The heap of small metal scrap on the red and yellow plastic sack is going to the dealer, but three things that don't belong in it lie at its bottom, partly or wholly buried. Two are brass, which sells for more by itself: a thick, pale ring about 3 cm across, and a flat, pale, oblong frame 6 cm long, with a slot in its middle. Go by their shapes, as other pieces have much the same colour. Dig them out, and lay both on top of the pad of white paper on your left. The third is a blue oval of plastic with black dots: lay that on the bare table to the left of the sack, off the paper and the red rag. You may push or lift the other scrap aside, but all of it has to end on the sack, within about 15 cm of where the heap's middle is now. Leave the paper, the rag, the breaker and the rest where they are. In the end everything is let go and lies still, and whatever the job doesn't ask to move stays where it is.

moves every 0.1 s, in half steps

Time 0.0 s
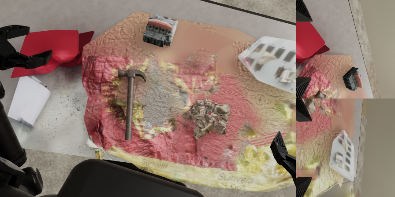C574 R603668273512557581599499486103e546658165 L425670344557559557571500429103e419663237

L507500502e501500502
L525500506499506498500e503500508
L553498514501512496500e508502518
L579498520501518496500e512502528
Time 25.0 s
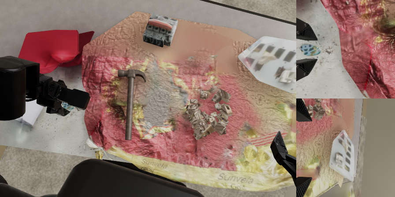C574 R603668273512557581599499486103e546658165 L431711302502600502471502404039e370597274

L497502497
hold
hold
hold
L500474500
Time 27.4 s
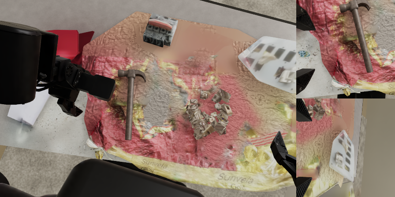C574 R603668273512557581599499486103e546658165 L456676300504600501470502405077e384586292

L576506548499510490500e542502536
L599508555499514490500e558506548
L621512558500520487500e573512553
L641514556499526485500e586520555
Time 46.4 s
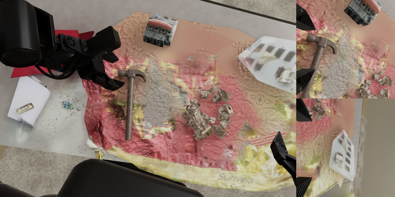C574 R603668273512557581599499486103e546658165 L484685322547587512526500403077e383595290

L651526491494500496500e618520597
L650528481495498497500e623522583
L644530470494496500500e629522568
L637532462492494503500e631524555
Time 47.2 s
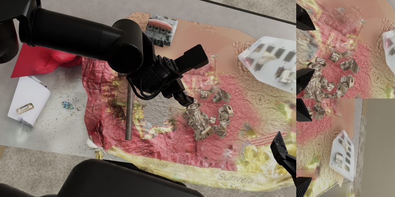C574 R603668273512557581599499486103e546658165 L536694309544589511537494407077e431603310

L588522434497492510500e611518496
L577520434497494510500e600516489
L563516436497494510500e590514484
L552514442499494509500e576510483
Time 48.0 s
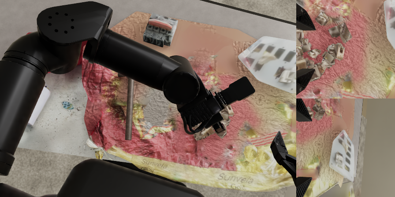C574 R603668273512557581599499486103e546658165 L556698290535593513544496410077e460607306

L504502494e508502497
hold
hold
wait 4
L499498498498500501476
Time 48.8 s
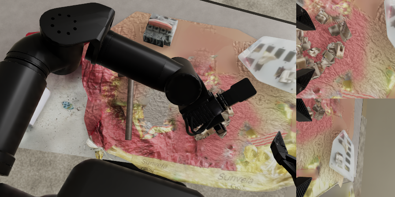C574 R603668273512557581599499486103e546658165 L556699289534593513544496410075e461607306

L499494498500500500476
L502498499500500500460
L506502498500500500469
L506510498500500500460
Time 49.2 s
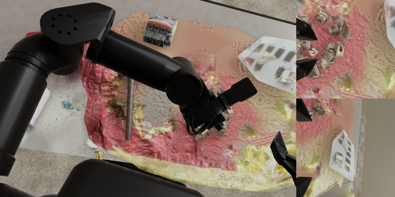C574 R603668273512557581599499486103e546658165 L557698289534593513545496411033e461608305

L503516497500500500471e498524494
L499520496500500500473e496528493
L497522492497500499484
L497520497500500500494
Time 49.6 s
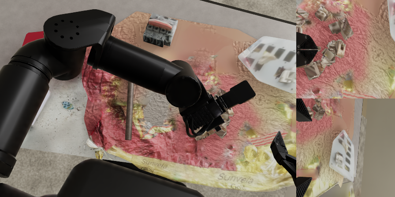C574 R603668273512557581599499486103e546658165 L557702288534593512545495411000e460611304

L490512497
L483506493
L479504488
L480504490
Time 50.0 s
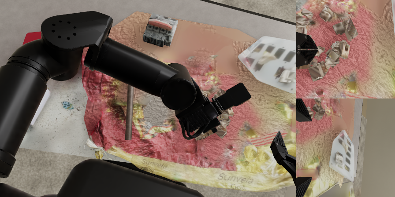C574 R603668273512557581599499486103e546658165 L555703288534593513545496411000e459612305

L482504489e479518501
L482502489e478520499
L482502485
L481500487
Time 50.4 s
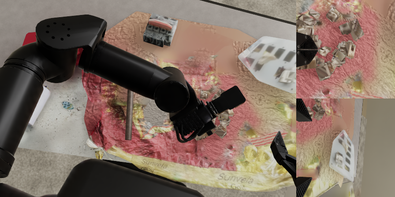C574 R603668273512557581599499486103e546658165 L551703285534593513545496411000e455615305

L484500491
L485502492
L484502491
L482502491
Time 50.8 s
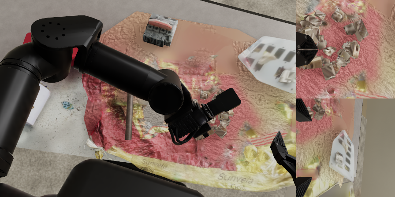C574 R603668273512557581599499486103e546658165 L548703284534593513545496411000e452616305

L484502491
L485502492
L487502494
L492502496
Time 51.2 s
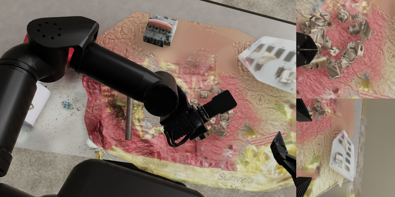C574 R603668273512557581599499486103e546658165 L546703283534593513545496411000e450617306

L499500498500502500518e495510497
L504500501500502500518e499510496
L508500504500500500516
L508500506500500500506
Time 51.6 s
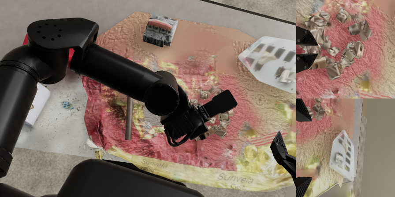C574 R603668273512557581599499486103e546658165 L546703283534593512545496411016e450618305

L510498503
L508498504500500500519
L508500504500500500519
L510500505500502500514
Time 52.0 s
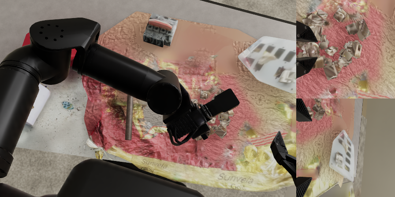C574 R603668273512557581599499486103e546658165 L548703284534593512545495411033e451618305

L510500505502502499505
L506498506
L506502504500500500519
L506504504500500500519
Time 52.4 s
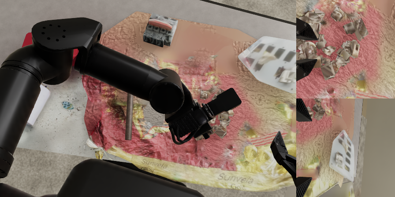C574 R603668273512557581599499486103e546658165 L549704284534593512545495411044e452617305

L503504503500500500514
L501502502500500500505
hold
hold
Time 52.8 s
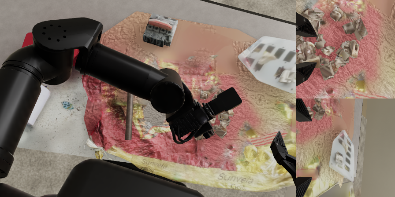C574 R603668273512557581599499486103e546658165 L549704284534593512545495411053e453618304

L502496506502488499500
L504490511503474497500
L506492506501468496493
L506496504499468496493
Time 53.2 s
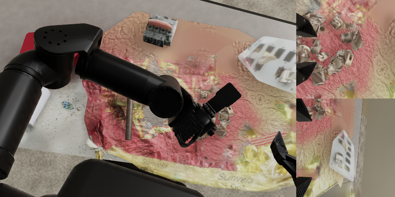C574 R603668273512557581599499486103e546658165 L550703288533592521561496421050e452621303

L506500504499470496491
L507500502499472496495
L506504500501472497500
L506506500501472497500
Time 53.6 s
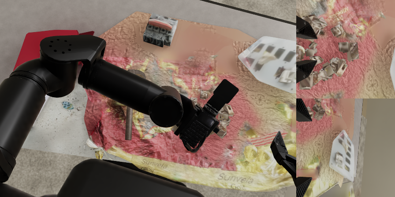C574 R603668273512557581599499486103e546658165 L551703291529591529577496436044e453626300

L504514492499486498500
L500518494
L499514496
L494510494e505494503
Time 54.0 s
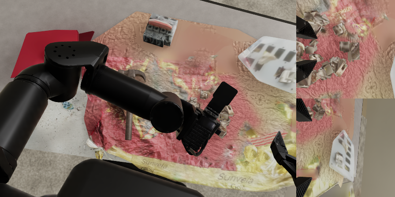C574 R603668273512557581599499486103e546658165 L552705289530591530579494439044e454629299

L491512492e503494503
L490512491
L490510491
L490510489499500503494
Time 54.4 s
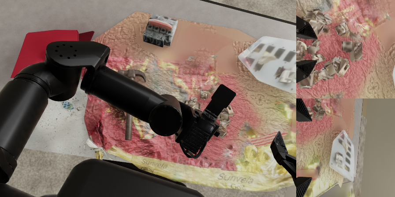C574 R603668273512557581599499486103e546658165 L551706288529591530579494439043e454628299

L490510489499500503494
L490508491
L490510489
L488510489
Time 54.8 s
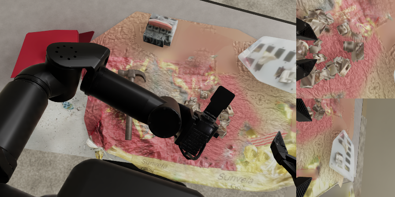C574 R603668273512557581599499486103e546658165 L551706288530591530579494439039e453629298

L487510487
L485510486e501494504
L484512484e501494504
L483512482
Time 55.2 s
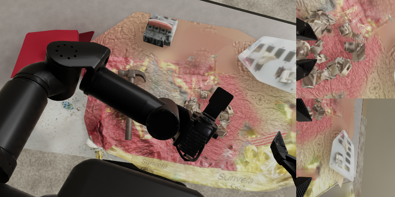C574 R603668273512557581599499486103e546658165 L550706287530590531580494440039e453628299

L483512480
L483512480
L483514482
L486514484
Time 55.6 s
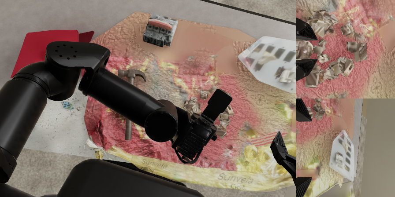C574 R603668273512557581599499486103e546658165 L550706286530590531579494440039e453628299

L487512486
L487512487
L487512487
L487512487
L487512487
L488512489
L488512489
L487514487497502505494
L487514487497502505494
L487514487497502505462
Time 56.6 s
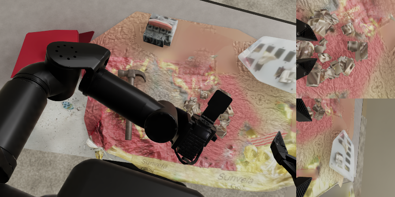C574 R603668273512557581599499486103e546658165 L549706285530590531579494439034e453629299

L485514488499502504465
L485516488497502503469
L485516488497502503469
L485514488497502505469
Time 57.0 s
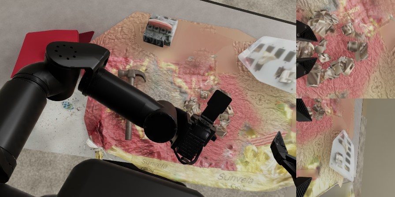C574 R603668273512557581599499486103e546658165 L549706285531590531579494439033e453628299

L489504491
L489494493
L492482503
L501472516
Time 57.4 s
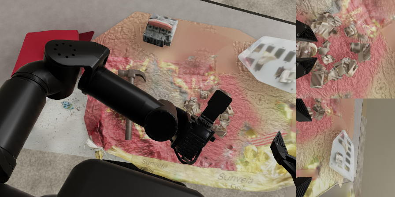C574 R603668273512557581599499486103e546658165 L548705285528592529579496439033e453627300

L506476517
L505488509e503484508
Le504488505
L502496499
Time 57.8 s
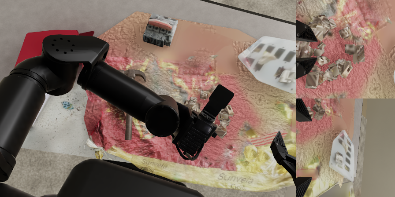C574 R603668273512557581599499486103e546658165 L548703287528591530579496439033e453625301

L501496497
L501498496
hold
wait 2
L509496508
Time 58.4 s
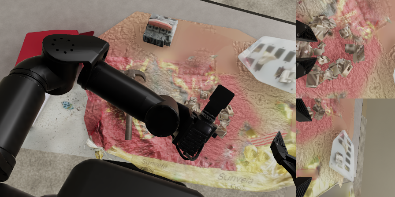C574 R603668273512557581599499486103e546658165 L549702287528591529579495439033e453624301

L518494515
L523492524
L520492523
L517496524
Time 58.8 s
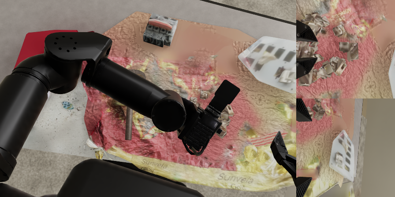C574 R603668273512557581599499486103e546658165 L552702290528591529579495438033e456623301

L517500526
L517502530
L516502528
L512508528
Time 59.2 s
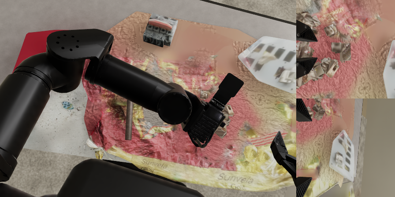C574 R603668273512557581599499486103e546658165 L555702295528591529579495438033e457622301

L509512527
L507516527
L505512520
L503516514
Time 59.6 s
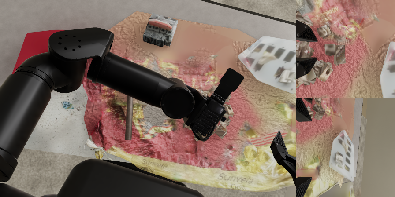C574 R603668273512557581599499486103e546658165 L556704298528591529579495439033e458621301

L502522512
L501518508502500499514
L499512504500500500514
L500492500500498500512
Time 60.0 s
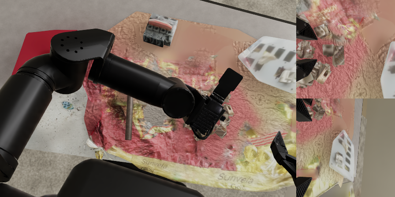C574 R603668273512557581599499486103e546658165 L557707300529591529579495439042e459622301

L498476501500498500506
L497474492
L495482491
L493490485
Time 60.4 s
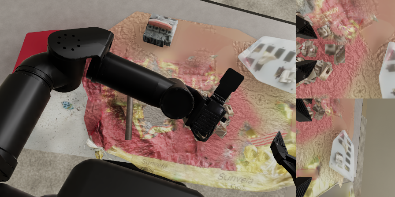C574 R603668273512557581599499486103e546658165 L556703298529591529579495439045e458621301

L493492485
L494494487
L495496491
L495498491
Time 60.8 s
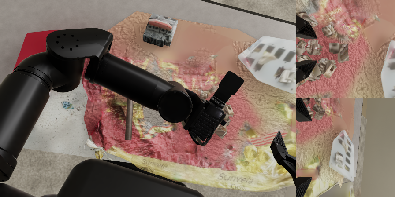C574 R603668273512557581599499486103e546658165 L555702295529591529579495439045e457621302

L495500491
L495502491
L494502494
L494502494
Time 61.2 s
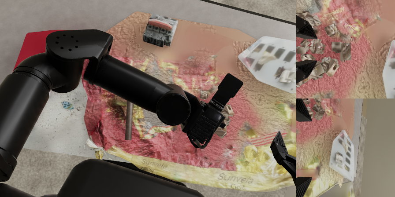C574 R603668273512557581599499486103e546658165 L555702294529591529579494439045e457622301

L494502494
L493502492
L493504492
L493504492
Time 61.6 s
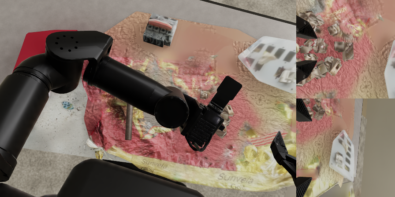C574 R603668273512557581599499486103e546658165 L554702292529591529579494439045e456622301

L493504492
L494502494
L494502494
L494502496
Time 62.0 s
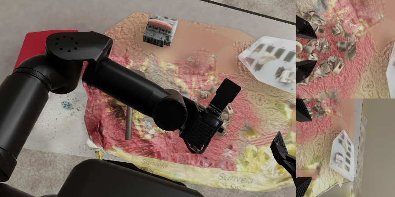C574 R603668273512557581599499486103e546658165 L553702290529591529579494439045e456623301

L495504497
L496504501
L496502501
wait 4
L494506500501500502491
L489510499500500500492
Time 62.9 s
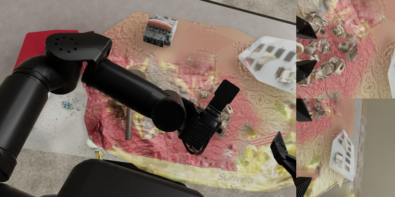C574 R603668273512557581599499486103e546658165 L552702290529591530579495439042e455624301

L491514499500500500492
L494518500
L497512499
L497512497
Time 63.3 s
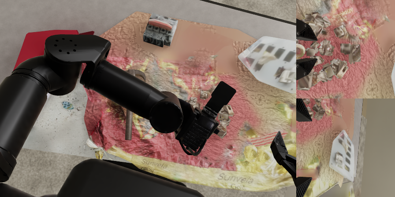C574 R603668273512557581599499486103e546658165 L551705290529591530579495439036e454625301

L494514496
L494516496
L492516494
L491514492
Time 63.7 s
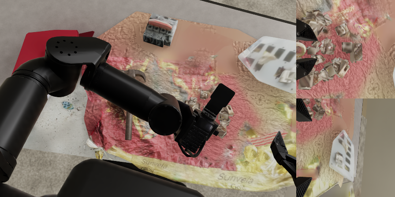C574 R603668273512557581599499486103e546658165 L551706289530591530579494439036e454626300

L493512492501500502511
L494512489499500503511
L494512487499500503509
L495508491
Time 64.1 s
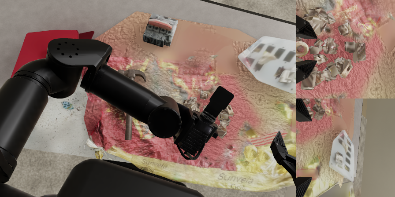C574 R603668273512557581599499486103e546658165 L550707287529591530579495439046e454627300

L497504492
L497502491
L496502489
L496502487
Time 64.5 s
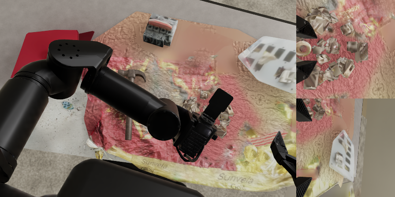C574 R603668273512557581599499486103e546658165 L550708286529591530579495439046e454627299

L497500491
L494500494500500500494e501492504
L492500496500500500494
L490498497
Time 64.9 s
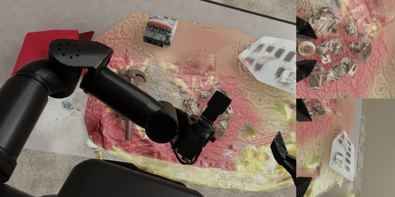C574 R603668273512557581599499486103e546658165 L548708285529591530579495439042e454627300

L495496497
hold
hold
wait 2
L498498501500500500492
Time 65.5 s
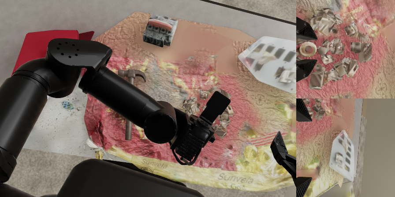C574 R603668273512557581599499486103e546658165 L548708284529591530579495439040e454626300

L498498501500500500492
L498498501500500500461
L498500501500500500464
L500500500500500500470
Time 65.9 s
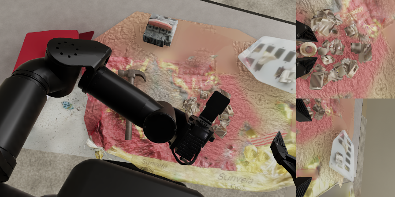C574 R603668273512557581599499486103e546658165 L548707284529591530579495439031e453626300

L500500500500500500470
L500500500500500500470
L498474501
L496448501
L501456504
L503482503
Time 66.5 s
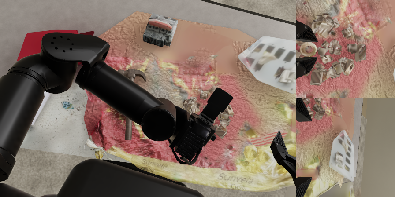C574 R603668273512557581599499486103e546658165 L547701285529591530579495439031e452623302

hold
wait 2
L487464500
L475428502
L461418509
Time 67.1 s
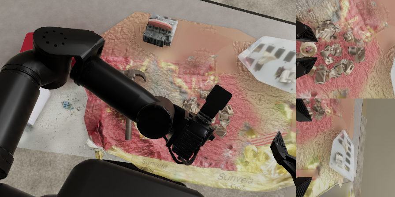C574 R603668273512557581599499486103e546658165 L543693284528591529579495439031e449620304

L445428512e450442532
L432438512e445434531
L434434516
L432436517
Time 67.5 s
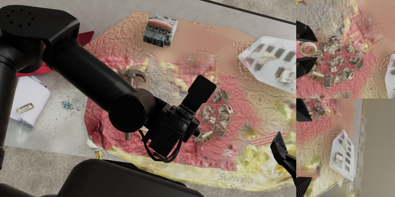C574 R603668273512557581599499486103e546658165 L530680285528591529579495439031e438609309

L433436514
L433436514e434424512
L434434512e435414507
L461456515
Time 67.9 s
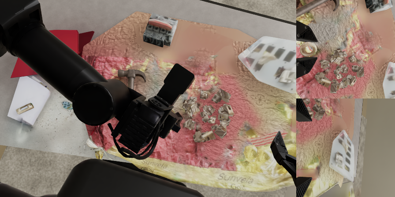C574 R603668273512557581599499486103e546658165 L517669287528591529579495439031e426599311

L489482512
hold
hold
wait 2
L494502506498498501490e496498499
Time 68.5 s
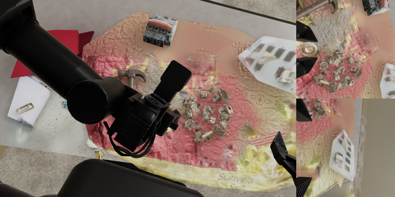C574 R603668273512557581599499486103e546658165 L517668288529591530579495439031e423597311

L479510526498486501490e478500497
L457520555496472501490e454502490
L429532577496460501490e431506483
L401540595494446502490e408506472
